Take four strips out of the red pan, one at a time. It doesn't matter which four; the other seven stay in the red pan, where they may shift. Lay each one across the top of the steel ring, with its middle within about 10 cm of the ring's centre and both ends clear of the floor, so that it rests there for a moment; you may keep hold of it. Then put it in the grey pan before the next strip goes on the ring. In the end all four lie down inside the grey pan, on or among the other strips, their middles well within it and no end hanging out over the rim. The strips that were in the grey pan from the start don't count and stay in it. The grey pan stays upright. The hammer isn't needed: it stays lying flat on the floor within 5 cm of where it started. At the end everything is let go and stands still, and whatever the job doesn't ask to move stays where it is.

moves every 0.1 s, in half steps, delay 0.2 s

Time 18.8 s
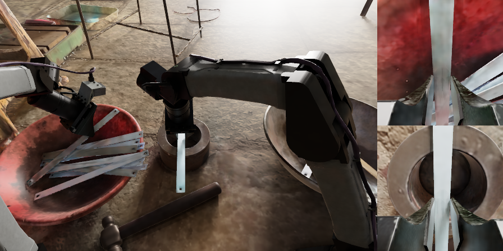C546 R489623356496588547600504502021 L418625368536585540574501433023

R628430491497502495490 L520432496484494515490
R679462485495502490490 L535450485477486514490
R687454492 L541462481472480513490
R670446499509498505490 L554472478474472511490
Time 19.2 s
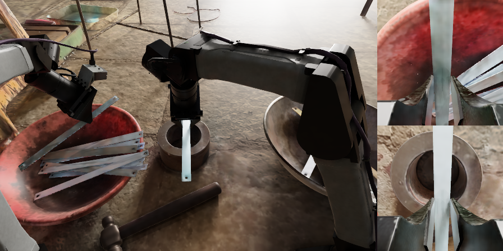C546 R498614356498589545600502501021 L420613371530587539573505432023

R652446507513494512490 L561476482478466510490
R648454508515492510490 L571482483482460508490
R646464507513492509490 L576484490488456508490
R648468506512490508490 L580488494492452506490
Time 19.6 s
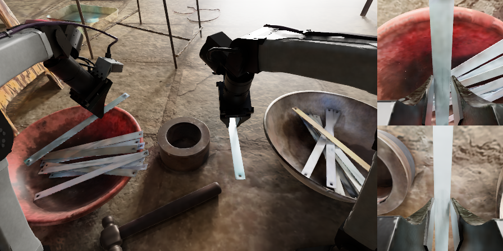C546 R529611355502591542600499497021 L431608370522592533579503438023

R646470504513488506490 L585490498495450503490
R648470506513488506490 L587490502497448503490
R646472504514486505490 L588492503499446501490
R645472503514484505490 L587494505500446503490
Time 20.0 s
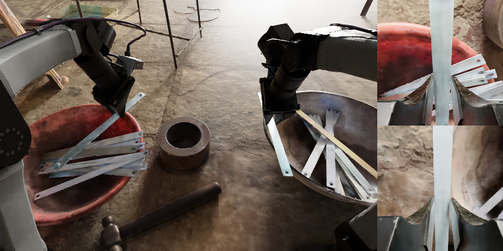C546 R556610355502591541600501494021 L447608368515594531588502452023

R643474502516482503490 L587496505500444503490
R640478502514482502490 L584498505500446503490
R638482502516480501490 L581502505500446503490
R619504504516480501490 L575506503500450503490
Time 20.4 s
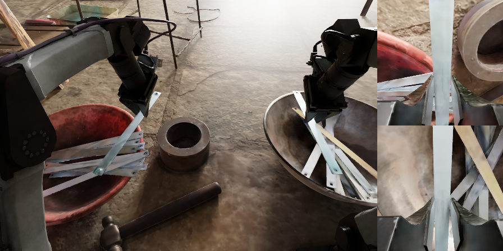C546 R583609355501591541600503491021 L464608368508594532596502471023

R603528511514480499490 L571510502500452503490
R563560516513480501490 L564516501500460503490
R532582515511482499490 L558520501502464504490
R509572514511486499490 L548524500502474504490
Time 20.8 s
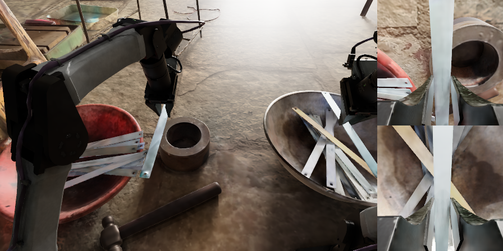C546 R604613354500590543600504493021 L480610369502594534599502489023

R505550521515490498490 L541526502502482504490
R507528528518494498490 L529524504502486504490
R507524525518496498490 L519522506503490503490
R507512519515498498490 L507510507504492504490
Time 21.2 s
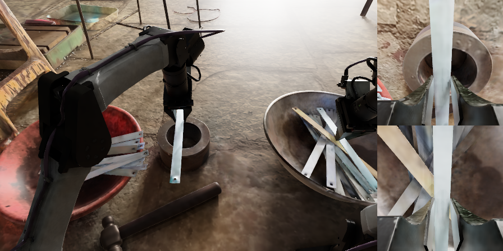C546 R607626353496591541600505498021 L489615369498594533600502499023

R504504514513498498490 L499502507504494504490
R505502512513498498490 L495500506504494504490
R505500512513498498490 L495500506503494503490
R505500512513498498490 L495500506503496503490
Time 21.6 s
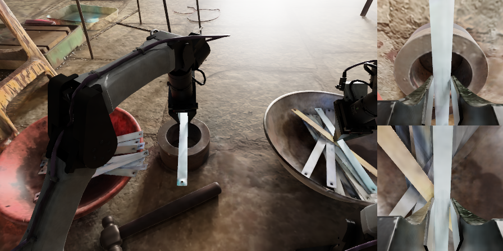C546 R607628354496590543600505499021 L491617368497594533600503501023

R505500512513498498490 L495500506
R503500511513498498490 L496500504
R503500511513498498490 L497502503
R505500512513498498490 L499502504
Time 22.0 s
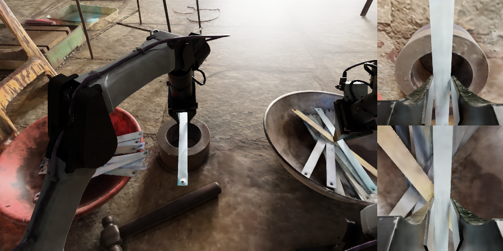C546 R607628354496590543600505499021 L491617369496594533600503502023

R503500511511498497490 L500502503
R503500511511498497490
R505500512511498497490
R505500512511498497490
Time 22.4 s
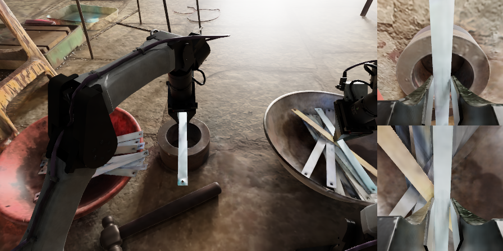C546 R607628354496590543600505499021 L491617369495594534600504503023

R503500511510498498490
R503500511510498498490
R503500511510498498490
R503500511510498498490
